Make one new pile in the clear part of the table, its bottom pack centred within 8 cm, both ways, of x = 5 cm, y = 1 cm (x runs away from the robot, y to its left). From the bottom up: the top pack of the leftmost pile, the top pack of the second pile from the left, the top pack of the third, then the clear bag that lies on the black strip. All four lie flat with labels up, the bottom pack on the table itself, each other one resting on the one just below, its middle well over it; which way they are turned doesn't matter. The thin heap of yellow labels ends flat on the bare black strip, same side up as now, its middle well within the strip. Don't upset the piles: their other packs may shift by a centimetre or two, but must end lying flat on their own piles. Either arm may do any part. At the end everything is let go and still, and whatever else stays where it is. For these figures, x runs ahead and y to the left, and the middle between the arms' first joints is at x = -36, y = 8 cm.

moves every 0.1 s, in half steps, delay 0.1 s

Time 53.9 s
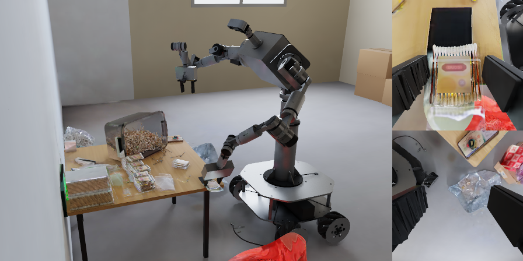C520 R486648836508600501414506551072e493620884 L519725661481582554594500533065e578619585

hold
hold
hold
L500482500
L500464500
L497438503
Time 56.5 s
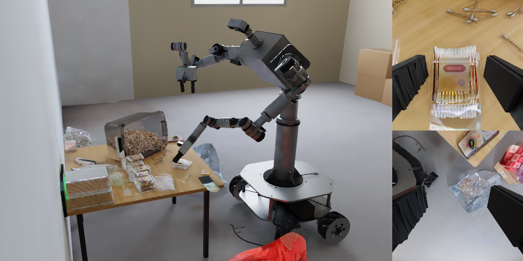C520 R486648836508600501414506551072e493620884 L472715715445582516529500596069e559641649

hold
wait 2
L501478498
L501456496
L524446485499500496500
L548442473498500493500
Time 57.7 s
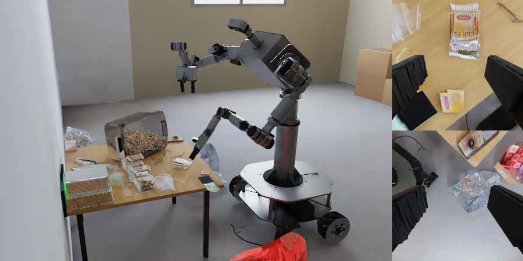C520 R486648836508600501414506551072e493620884 L499706703454588513529501596072e569646632

L571544468498500489500
L542556477
L518564492
L508542496
L503520497e513508505
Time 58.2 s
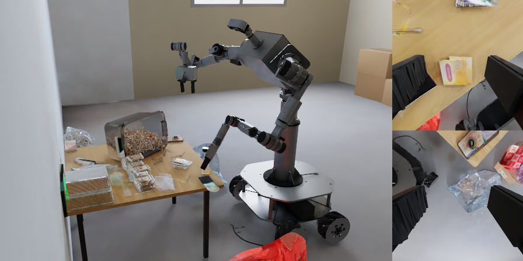C520 R486648836508600501414506551072e493620884 L512718696460591512529500596072e578650626

L501508498e509506503
hold
hold
hold
L495512502500500500495
L490524505500500500495
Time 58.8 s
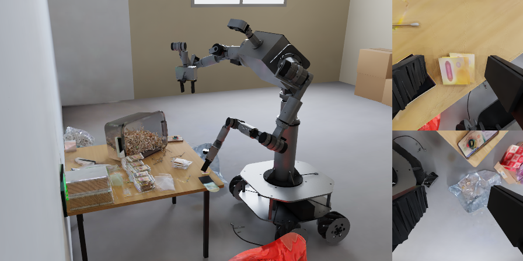C520 R486648836508600501414506551072e493620884 L512720696460591512528500596072e580651627

L493524502
L498518499
L500514500
L502510501
L502508501
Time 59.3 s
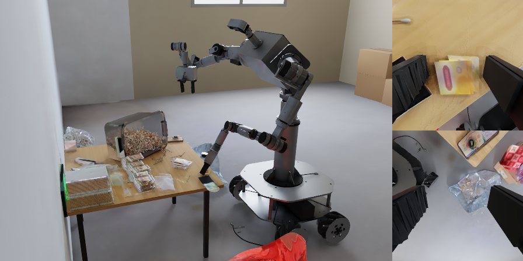C520 R486648836508600501414506551072e493620884 L510725696460591512528500596068e580652628

L500504500
hold
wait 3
L500502500500500500495
L500502500500500500495
L500500500500500500494
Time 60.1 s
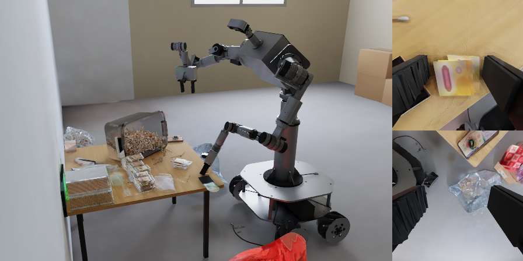C520 R486648836508600501414506551072e493620884 L510726697460591512528500596064e580652628

L500500500500500500495
L500502500500500500494
L500500500500500500495
L500500500500500500494
L500500500500500500494
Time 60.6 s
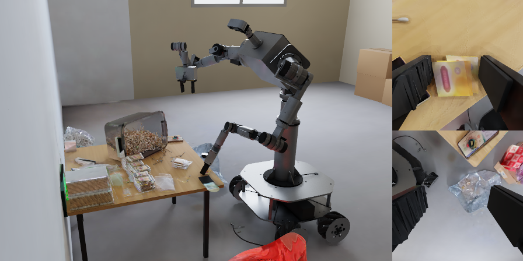C520 R486648836508600501414506551072e493620884 L510726697459591512529500596055e580652628

L500500500500500500494
L500500500500500500495
L500500500500500500495
L500500500500500500507
L500482500
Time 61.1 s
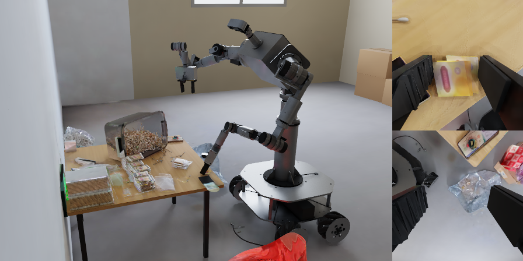C520 R486648836508600501414506551072e493620884 L510726697459591512529500596054e580652628

L500464500
L499454485499490502500
L498446470501480503500
L500468451502466501500
L500490434500454500500
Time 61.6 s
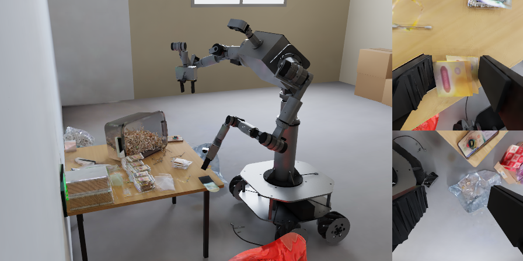C520 R486648836508600501414506551072e493620884 L511717692458591507517500598054e580652627

L500500434500452500500
L501502432500452500500
L501510443501456498500e526514516
L502516452501460498500e522514521
L503532469502478501500
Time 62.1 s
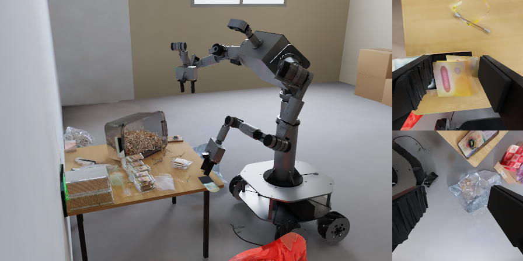C520 R486648836508600501414506551072e493620884 L511717674459591488473500596054e586654628

L502546484
L502536488
L501518496
L500508500500500500516
L501502498500500500516
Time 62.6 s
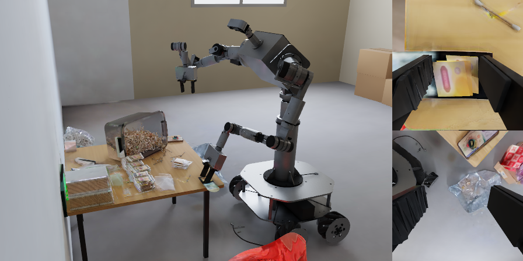C520 R486648836508600501414506551072e493620884 L511725670460591486467500594060e589655628

hold
hold
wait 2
L501480498
L501460496
L506434494
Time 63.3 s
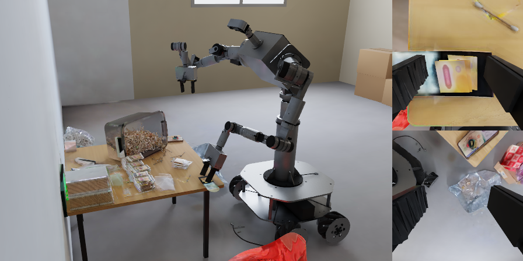C520 R486648836508600501414506551072e493620884 L511722670460591486467500594070e589655627

L514414490
L530406481
L547404475
L542418477e525506496
L539432480e523508506
